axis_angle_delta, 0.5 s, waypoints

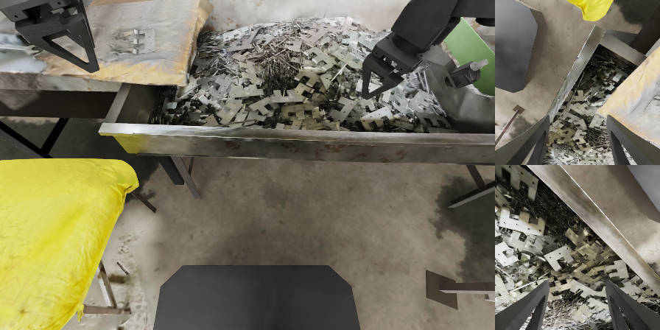R 567 -227 212, 8 5 -100, -66 75 -1, 61. L 534 265 304, 4 -8 -100, 91 42 0, 60. Base. Camera 219 23 503, 51 0 -86, 0 -100 0

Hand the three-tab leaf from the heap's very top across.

right position: 0.0 0.0 0.0; gripper: 6.2
left position: 0.0 0.0 0.0; gripper: 6.1
base: 2.5 0.0 0.1
